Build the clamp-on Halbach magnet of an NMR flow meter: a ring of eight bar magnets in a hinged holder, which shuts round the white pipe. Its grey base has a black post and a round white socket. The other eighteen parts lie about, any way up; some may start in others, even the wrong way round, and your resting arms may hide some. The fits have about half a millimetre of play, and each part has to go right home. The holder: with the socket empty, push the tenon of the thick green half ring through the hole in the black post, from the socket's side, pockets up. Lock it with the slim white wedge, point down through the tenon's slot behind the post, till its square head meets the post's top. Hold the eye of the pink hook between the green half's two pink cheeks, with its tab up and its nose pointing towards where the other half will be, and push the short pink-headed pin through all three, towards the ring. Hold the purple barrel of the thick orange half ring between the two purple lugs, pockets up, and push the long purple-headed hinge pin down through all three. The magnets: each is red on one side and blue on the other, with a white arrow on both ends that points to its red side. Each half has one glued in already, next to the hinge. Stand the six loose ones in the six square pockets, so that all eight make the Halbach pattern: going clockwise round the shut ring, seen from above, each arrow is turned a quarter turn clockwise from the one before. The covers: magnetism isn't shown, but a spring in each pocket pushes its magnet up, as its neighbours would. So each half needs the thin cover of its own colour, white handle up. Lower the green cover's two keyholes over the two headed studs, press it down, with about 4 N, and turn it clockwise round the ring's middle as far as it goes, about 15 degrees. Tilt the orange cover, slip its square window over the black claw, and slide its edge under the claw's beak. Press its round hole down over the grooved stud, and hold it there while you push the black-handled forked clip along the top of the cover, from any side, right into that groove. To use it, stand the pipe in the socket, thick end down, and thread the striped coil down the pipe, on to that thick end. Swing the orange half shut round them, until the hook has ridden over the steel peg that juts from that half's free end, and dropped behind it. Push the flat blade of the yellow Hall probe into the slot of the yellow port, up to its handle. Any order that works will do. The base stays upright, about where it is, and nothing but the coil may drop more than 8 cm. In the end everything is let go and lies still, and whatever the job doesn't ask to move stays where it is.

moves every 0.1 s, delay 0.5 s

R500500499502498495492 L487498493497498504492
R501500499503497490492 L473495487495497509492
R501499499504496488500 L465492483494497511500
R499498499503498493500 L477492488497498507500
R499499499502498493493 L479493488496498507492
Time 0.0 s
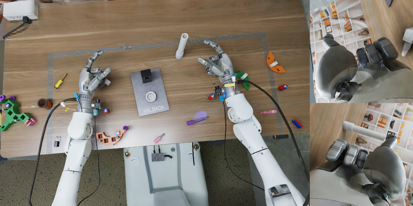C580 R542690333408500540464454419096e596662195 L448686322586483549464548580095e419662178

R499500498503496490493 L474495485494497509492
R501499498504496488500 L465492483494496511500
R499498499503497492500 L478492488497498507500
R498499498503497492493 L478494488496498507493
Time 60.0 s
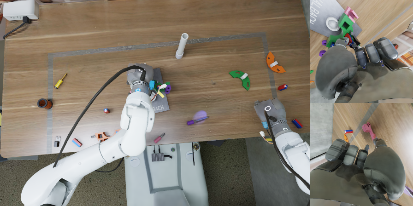C580 R609708274554584508506505400022e634623161 L485692303488599496475501597013e420643214

L499501501e497492505
L500500500
L500501499
L500502499
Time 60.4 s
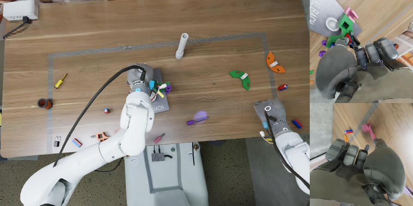C580 R609708274554584508506505400022e634623161 L485692303488599496476501597013e420642214

hold
hold
hold
hold
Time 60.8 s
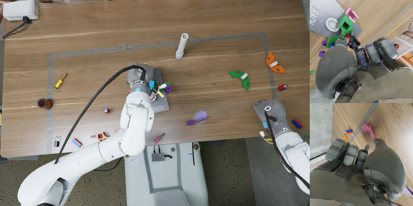C580 R609708274554584508506505400022e634623161 L485693303488599496476501597013e419641215

hold
hold
hold
hold
L499500499502500498490
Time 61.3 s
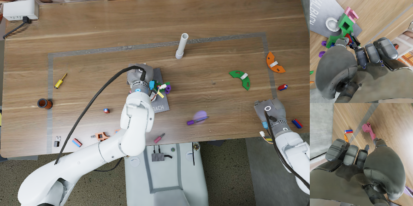C580 R609708274554584508506505400022e634623161 L485693303488599496476501597013e419641215

L499500499505500497490
L499501498506500496490
L499501497507500496490
L499501498507500496490
L499502498506500496490
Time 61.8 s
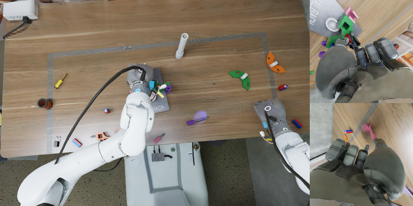C580 R609708274554584508506505400023e634623161 L485693303489599497476501597013e418641214

L499504499503500497490
L499506500
L499506501
L500506501
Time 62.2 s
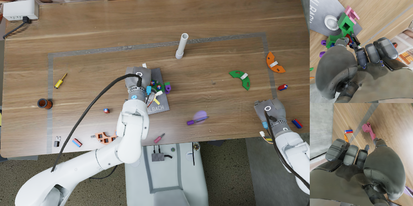C580 R609708274554584508506505400023e634623161 L485694302494600506476493597013e416644209

L499505501
L500506501
L500504501
hold
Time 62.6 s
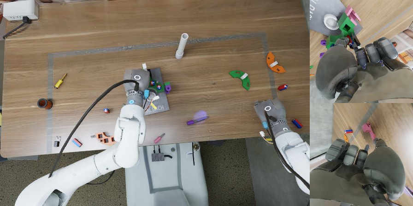C580 R609708274554584508506505400023e634623161 L484695302497600509476490597013e415646205

hold
hold
hold
hold
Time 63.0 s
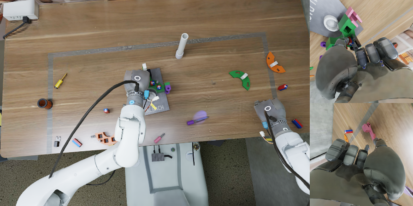C580 R609708274554584508506505400023e634623161 L484697302497600509476491597013e415647205

L500498500500500500515
L500497500500500500515
L500497500500500500512
L500498500
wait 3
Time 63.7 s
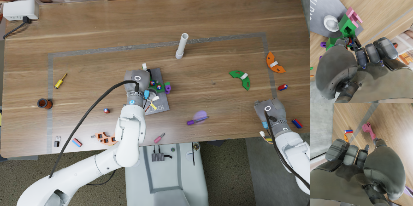C580 R609708274554584508506505400023e634623161 L484697302497600509476491597017e415647205

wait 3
L500483498
L500466497
L488464496506502503500
L475474494510504506500
L468485489509504508500
L470492484507505508500
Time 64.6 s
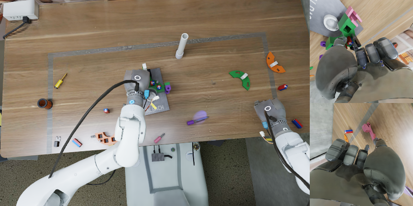C580 R609708274554584508506505400023e634623161 L484696302496600508476491597022e414646205

L470494482507506508500
L467497481507506509500
L479499486504504506500
L481504483501505506500
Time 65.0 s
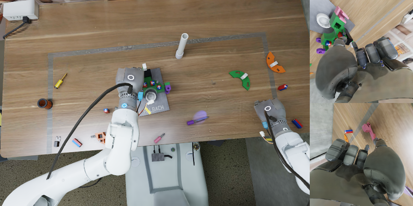C580 R609708274554584508506505400023e634623161 L477684301491598518479481596022e407641203

L478505478501507508500
L470506473501507510500
L481506480500505507500
L482508479499506507505
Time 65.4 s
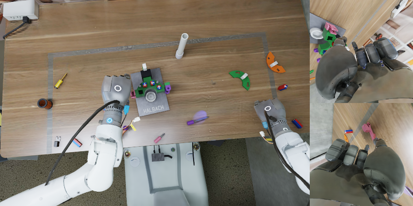C580 R609708274554584508506505400023e634623161 L464680295481594529489468594022e395633191

L479508475499508509505
L473511470499507511500
L482509478499505507500
L483511477498505507500
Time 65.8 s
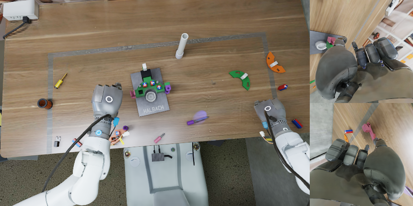C580 R609708274554584508506505400023e634623161 L454681288474591533501466594022e387625182

L479510475498507509500
L475512470497509509500e504488445
L476505476499508508500e505495443
L467506468498509511500e508500426
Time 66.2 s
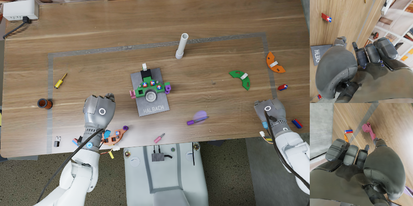C580 R609708274554584508506505400023e634623161 L446683279466587536514466593026e383616173

L457508460498511514500e512504411
L444511454497511517500e515502402
L439510458497507516500e514500411
L436511464496503515500e512496426
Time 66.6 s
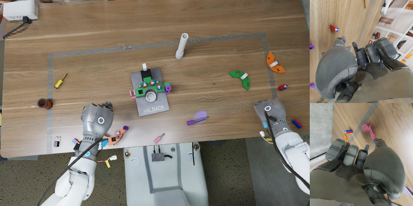C580 R609708274554584508506505400023e634623161 L444687274462585538522469592026e383615165

L439511469496501514500e510493442
L449513469496502512505e510490453
L466514470497505510505
L474516470498507509500
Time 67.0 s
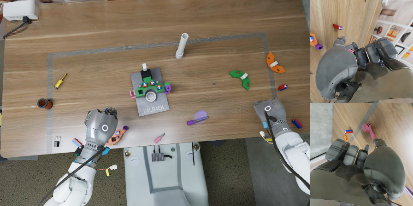C580 R609708274554584508506505400023e634623161 L445687268463582544534468588026e385618151

L481514478498504506500
L484518478497504505500
L487522476497506506500
L485527471496506507500
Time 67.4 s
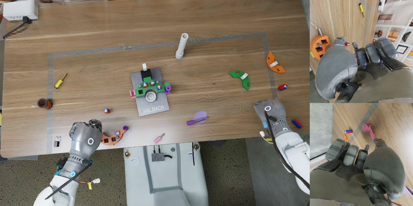C580 R609708274554584508506505400023e634623161 L428692257452576544544478587030e388617133

L489521478497504505500
L493519482497504503500
L495518485497504502500
L495518485497503502500
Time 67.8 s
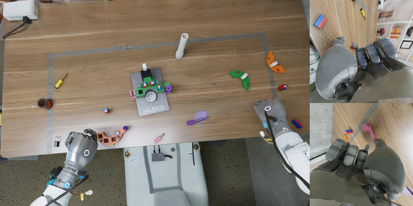C580 R609708274554584508506505400023e634623161 L422698249449572547554484583030e390614126

L497516487498502502500
L499513489498502501500
L499511490
L498509492499502501500
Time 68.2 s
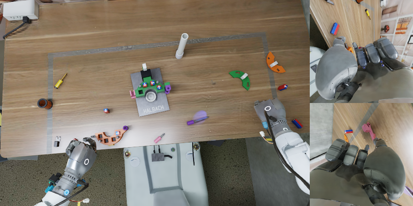C580 R609708274554584508506505400023e634623161 L419704242448571548560490579030e391612123

L499509492
L499509493498501501500
L499509493
L499507494
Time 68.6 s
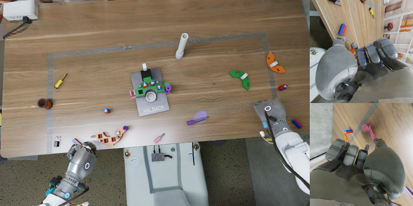C580 R609708274554584508506505400023e634623161 L418708239448570548562492578030e391611123

L499505495
L500503497
L500502498
L499502498
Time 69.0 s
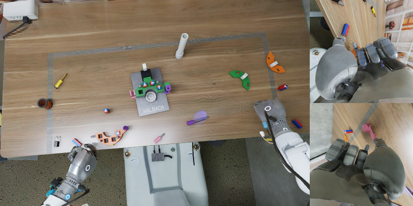C580 R609708274554584508506505400023e634623161 L418711237448570549564494577030e391611122

L499501498
hold
hold
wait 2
L494507506
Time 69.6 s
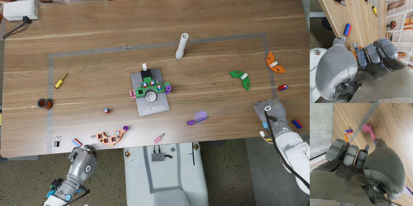C580 R609708274554584508506505400023e634623161 L418712236448570548564495577030e391611123

L488512511501501500500
L487513513
L492508508
L495507506
L495508506
L494508506
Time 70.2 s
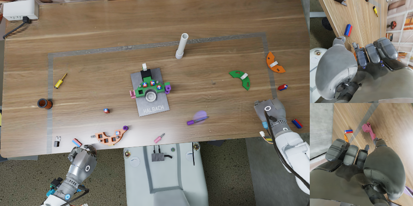C580 R609708274554584508506505400023e634623161 L415714238448570549564494576030e390612124

L496506505
L498505504
L498504503
L499503502
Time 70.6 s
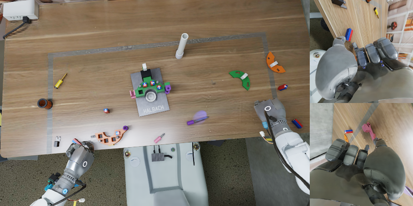C580 R609708274554584508506505400023e634623161 L413717240448570549565494576030e389614127

L499502502
L500504501500500500489e502506499
L501506501500500500489e503508499
L501505500500500500495
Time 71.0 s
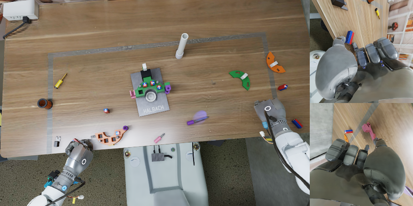C580 R609708274554584508506505400023e634623161 L411720242448570549565494576030e389615129

L501503500500500500480
L500501500500500500479
L500500500500500500489
L500500500500500500489
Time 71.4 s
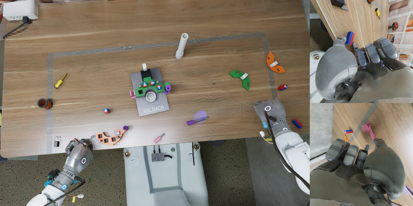C580 R609708274554584508506505400023e634623161 L410721242448570549565494576021e389616130

L500500500500500500489
hold
hold
hold
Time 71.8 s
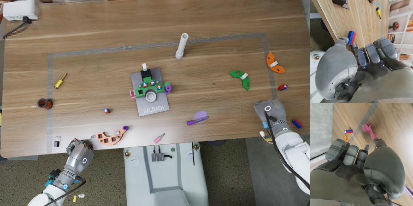C580 R609708274554584508506505400023e634623161 L411722242448570549565494576014e389617129

hold
L500489502499497498490
L500477504498495496490
L502475511498491492490
L502481516498488490490
L502487517497487489490
L503488518497486489490
L503487518497486489490
L504488517497487488490
L504489517497487488490
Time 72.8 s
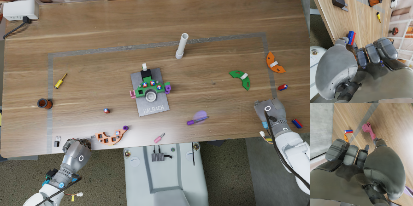C580 R609708274554584508506505400023e634623161 L411716244450578539553492584014e389616129

L503490517497486489490
L502490517497486489490
L503490517497486488490
L503490518497487487490
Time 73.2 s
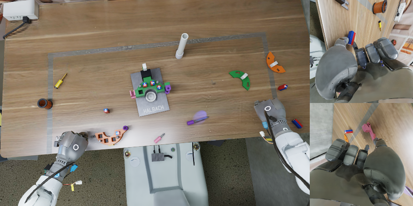C580 R609708274554584508506505400023e634623161 L412712249458588524533490594014e389620132

L502491519497487487490
L501491521497488486490
L502492522498489486490
L502493524499490485490
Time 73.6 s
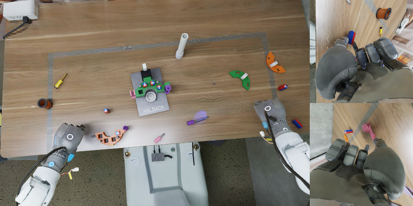C580 R609708274554584508506505400023e634623161 L414709255471595511512492599014e389623136

L504494525499491483490
L504495526500493483490
L504495528501495483490
L505497529502497482490
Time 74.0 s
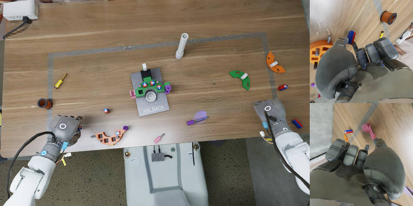C580 R609708274554584508506505400023e634623161 L415706262490599502494497600014e389628141

L504498531503498482490
L504499531504499482490
L506500531505500481490
L506500531506501481490
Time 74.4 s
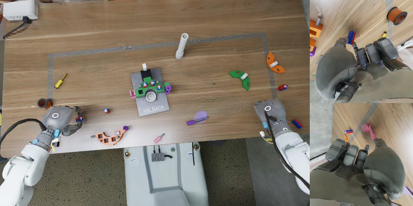C580 R609708274554584508506505400023e634623161 L418704271515599501483501599014e390633148

L506501531505501482490
L502501521503500489490
L502501518503500491490
L504500518503500489490
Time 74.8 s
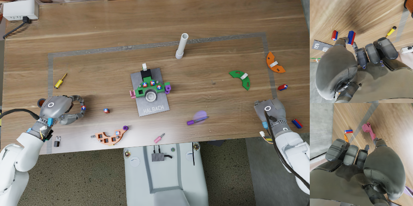C580 R609708274554584508506505400023e634623161 L421703283541591506483501598014e393639158

L504500519503500489490
L502500514502500493490
L501503509501500496490
L500506506501500497490
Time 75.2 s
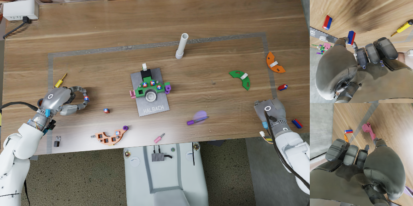C580 R609708274554584508506505400023e634623161 L423703291557581510484499599014e398646169

L500507504
L500506504500500498490
L501505504
L501506504501500498490
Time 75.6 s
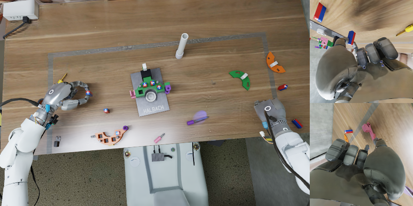C580 R609708274554584508506505400023e634623161 L425704296565575512484498599014e401648177

L501504503
L500502502
L499499502
L500498501
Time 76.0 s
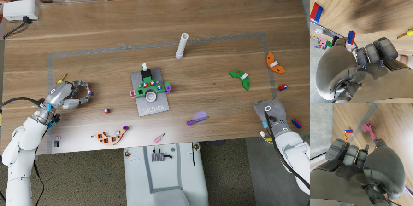C580 R609708274554584508506505400023e634623161 L425707298568573512484498599014e403649182

hold
hold
hold
hold
